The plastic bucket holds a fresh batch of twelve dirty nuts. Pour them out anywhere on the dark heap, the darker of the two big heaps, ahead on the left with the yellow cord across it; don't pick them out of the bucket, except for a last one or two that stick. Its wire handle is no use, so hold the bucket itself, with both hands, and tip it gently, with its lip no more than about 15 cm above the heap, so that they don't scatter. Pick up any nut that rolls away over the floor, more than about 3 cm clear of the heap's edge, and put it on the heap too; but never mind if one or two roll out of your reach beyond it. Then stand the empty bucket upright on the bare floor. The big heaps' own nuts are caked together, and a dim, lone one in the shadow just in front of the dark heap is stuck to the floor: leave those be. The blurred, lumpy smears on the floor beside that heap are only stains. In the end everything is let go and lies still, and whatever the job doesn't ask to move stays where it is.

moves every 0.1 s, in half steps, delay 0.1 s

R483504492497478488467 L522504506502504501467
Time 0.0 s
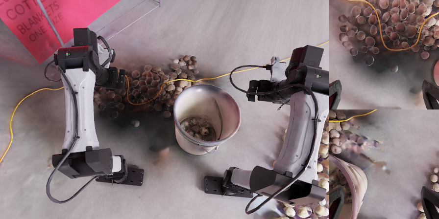C560 R588636342506588546599499489099 L451638356506590543600497491098

R467508486494456477467 L545506513507508504467
R448512475490430461481 L567508517512512505482
R441512466488414454500 L575504517518510506500
R443514457487402443500 L581496516524508504500
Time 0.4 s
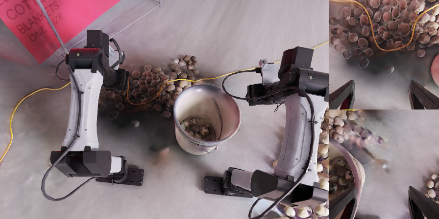C560 R582637340505589545599489511066 L459641357509590542599499483066

R448516454488394439500 L587492516528506503500
R454520450487388435500 L594490512531506498500
R460518451486386433500 L598490509532504496500
R466518451488386433500 L598488501533502491500
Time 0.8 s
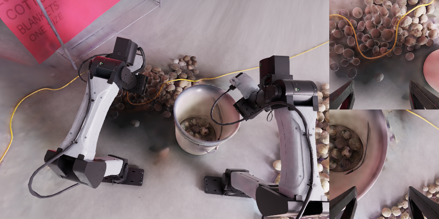C560 R570640332506590543566464566065 L478643357513586550595503470066

R473518451488386433500 L598484497534502487500
R479518452488386431500 L594482489533500483500
R483516453490384430500 L591480484532500481500
R488518456490386430500 L578478483528500480500
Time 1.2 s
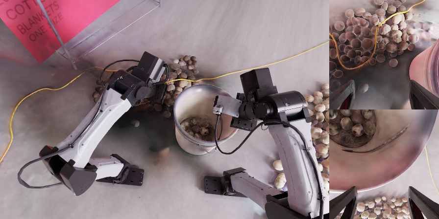C560 R564643325509589544505456589065 L496645352521579557592503462066

R494518456490390430500 L568476484525498479500
R498514463492404438500 L554474486523496477500
R502512470493416444500 L547476483519496478500
R506510478495432452500 L540476485518496481500
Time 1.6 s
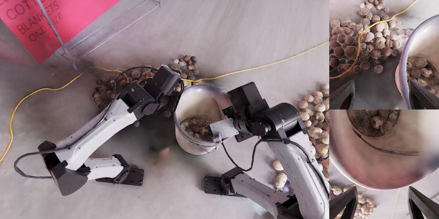C560 R561645319511587547449465578065 L507645347530573562590500457066

R507510481495442458500 L534476487516496481500
R509506487496462470500 L519480495512494484500
R510504491497478480500 L505480505510492489500
R509504495496490486500 L498480509508492492500
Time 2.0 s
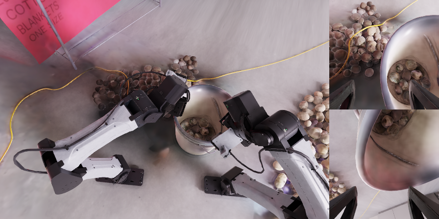C560 R562645317512586550428473564065 L512645344534569564590497456066

R507504496497494490500 L498480509508494492500
R507504494498496492500 L498482507507494494500
R505506495498496494500 L498482507507494494500
R505504495 L497486505505496495500
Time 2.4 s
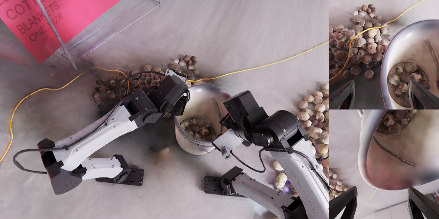C560 R562645317514586550426475563065 L511644345533568566591496458066

R505502497 L499488502503498495500
L500492500
hold
hold
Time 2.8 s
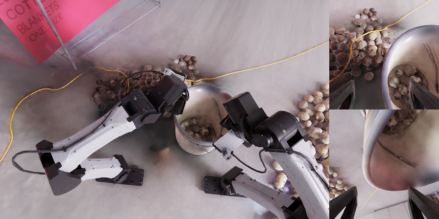C560 R562645316514586550425476562065 L511642345534566567591495459066

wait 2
R500510500493502496500 L504518507500498500500
R501520498488500493500 L507536512
R502534499480500489500 L511552518
R504544499477500485500 L514558521501498502500
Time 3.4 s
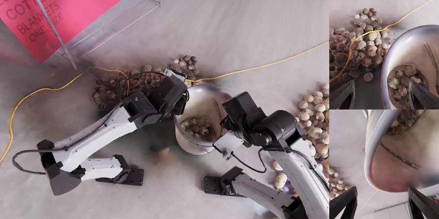C560 R563648316517587546424481563065 L512646346534566567591495459066

R504546499478498487500 L515546525
R504546501480498487500 L515540527
R505542503485498491485 L515534525500498500485
R502540508488498495485 L514530521500500500485
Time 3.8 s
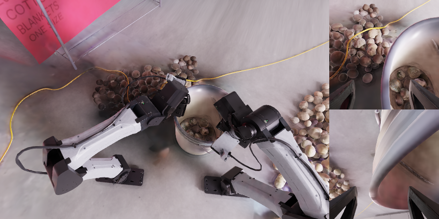C560 R564655316524590536423495563059 L513652349533566568592495461059

R503534512493500498477 L513528519501500502477
R499528513498498501485 L511530518499502502484
R495516512501498502460 L508526514499502502460
R492508510501498502464 L505520509499502502464
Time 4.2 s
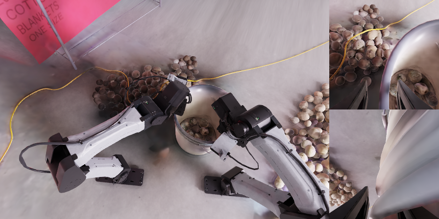C560 R565660316526591533423500564019 L515655351533565569592494462019

R492502508501498504481 L503516503499504504482
R497502503498500501492 L491518506500500508500
R497502503498500501492 L491518506500500508500
R497502503498500501492 L491518506500500508500
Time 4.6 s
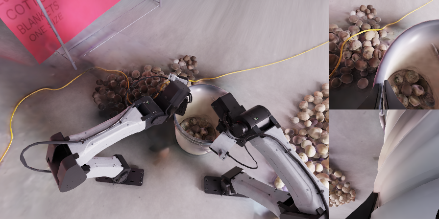C560 R565660317525591534423498564009 L516654351535564568591492460005

L491518506500500508496
L493518506500500508496
L493518506500500508496
L491518506500500508496
L493518506500500508496
L493518506500500508496
L493518506500500508496
L491518506500500508496
R499484498 L498490501501500504496
R501468496502500501492 L503462497502500501496
R503452495507502504492 L507436496507502504496
R505438497515502509492 L509412495512502507496
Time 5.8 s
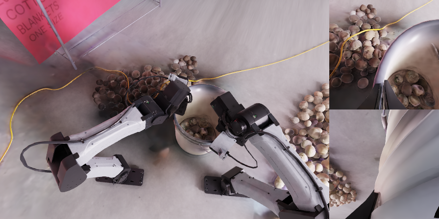C560 R564660317526592529423501564009 L516654351534566567592493460005

R507428502526504512492 L510386499521502509496
R506422509532504512492 L511372503527502509496
R495418520538502517492 L503354510533500514496
R485414531541502520492 L493344514536500517496
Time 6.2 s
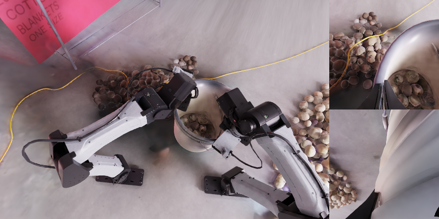C560 R565653316521592534424493565009 L517642350532564570591501459005

R464414551544502526492 L476332525539498523496
R448414568546500527492 L461328533542498524496
R422418587548498531492 L440330545545496527496
R401420603549496535492 L425334553543494530496
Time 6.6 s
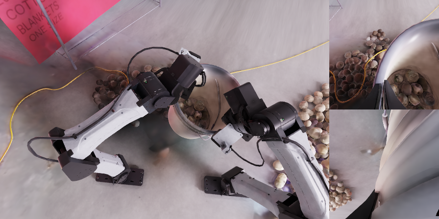C560 R559642322510587549428472563009 L515619354525556579589520458005

R385430613547494537492 L415344560542494532496
R378434617545496538492 L415352562540496533496
R374440616541496539492 L418366565538496533496
R374444616539498539492 L420372567537498531496
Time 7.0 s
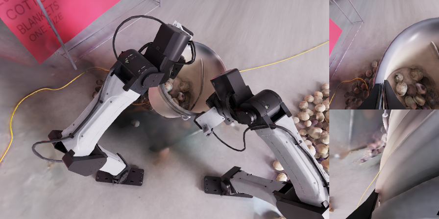C560 R541637338494580560432453556009 L500603365512550586584541464005

R373454614536500540492 L429384567535502532496
R373460613534500541492 L435390565535504532496
R372464611532502543492 L441398565533506531496
R370466609531502546492 L445400566533508532496
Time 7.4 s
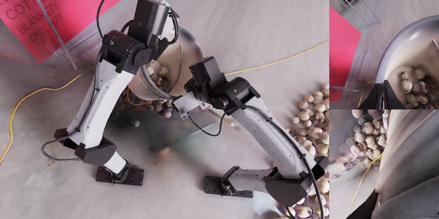C560 R524639351481574564439440552009 L488598376502547588577556468005

R368468610529504548492 L450406567534510534497
R367468608527504549492 L453410566534512534497
R365470606527504553492 L458414569533512537497
R365468606525504555492 L465414569533514539497
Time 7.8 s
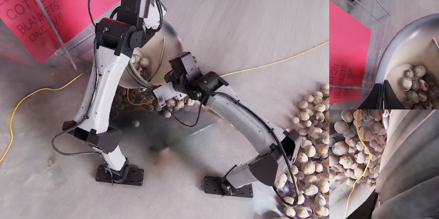C560 R504645365469569565450429551009 L477598389492548588566568469005

R365470606524506558492 L471420570532516541497
R362472605522504558492 L473428571530516544497
R361476599517504564492 L478440572525516547497
R360480597516504566492 L487448574522516550497
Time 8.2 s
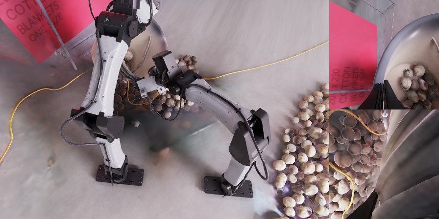C560 R483655380456562565468421553009 L467604405483547586549580466005

R365484590510504570492 L497462575516516554497
R367486583507504573492 L503474574513516557497
R380482569503502574492 L515482562509514558497
R389478557501500574492 L523486554507512558497
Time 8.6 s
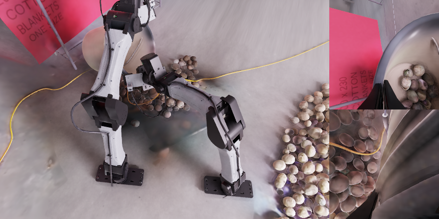C560 R467668392445555563489420559009 L464616421476549584529586458005

R410466543503500572492 L531482539506510554497
R422458533502498570492 L537480531506510552497
R436446525504498563492 L539472521507508548497
R443440519506496561492 L537466513508506545497
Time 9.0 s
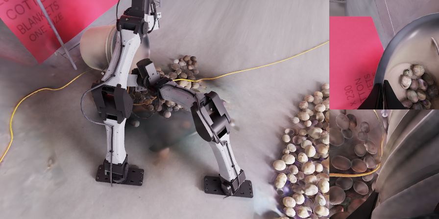C560 R459677396437548561507425566009 L467628429468550581510586450005

R449434511507494556492 L537460507509506541497
R456432506506492554492 L536460503508504539497
R461432500507492550492 L535460501507504535497
R464432497507490548492 L533462499506502531497
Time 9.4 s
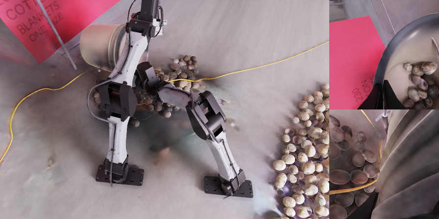C560 R456679397432541561518429568009 L470633432463548580497585447005

R468430498509490543492 L524454496509502527497
R471424499512490536492 L519440493511502520497
R471416501515490533492 L514428490515504517497
R471414501516490531492 L511424489516502514497
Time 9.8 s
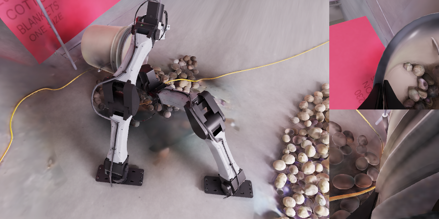C560 R455681397430539560521432570009 L472636432461549578493583445005

R472416503516490531492 L511426489516504514497
R471416501516492531492 L511426489516504514497
R474420503516492529492 L510430489514504513497
R477428500515492525492 L508436490512504507497
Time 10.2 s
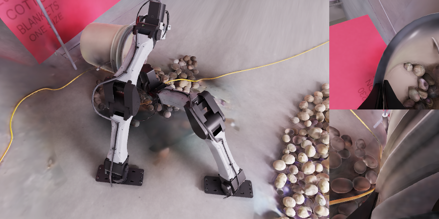C560 R454678397428535560524432569009 L473634432459545579489584446005

R481436499515492519492 L502444491511504503497
R484444500512492515492 L502450491510504499497
R487454499511494511493 L502460493507506496497
R489466497508494506493 L505476497503506497497
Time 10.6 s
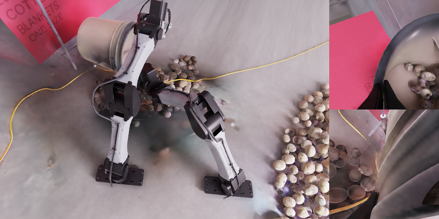C560 R453674398425529560528432567007 L473629432456541580487585450005

R492478494505494503494 L510492499499506496497
R497488495 L511504501497506497497
R497492495 L511510501495506497497
R497498495 L509516502496506499497
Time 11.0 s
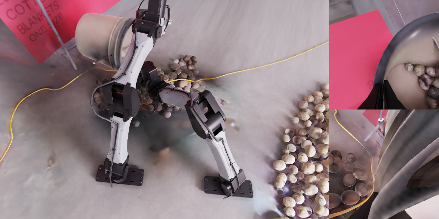C560 R453671399424524560530431566006 L473625431458538582487587453005

R494498493 L506518500494504500497
R494498491 L504518501
R494498493 L504518501
R496498493 L504516499
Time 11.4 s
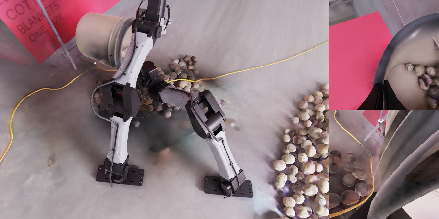C560 R453671399424524560530432566006 L473625431458539582487587452005

R496498493 L504516499
R496498493 L502516499
R496498493 L502514499
R497498495 L504514501
R497496495 L504512501
R497494497 L506510500
